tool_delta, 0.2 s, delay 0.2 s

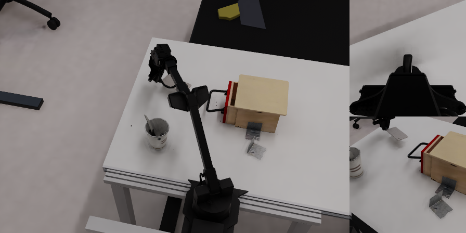R -74 1066 1006, -20 97 12, 55 1 84, 13. Camera 1118, -1 79 62, 100 1 0

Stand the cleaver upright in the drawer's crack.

R504503492498501500487
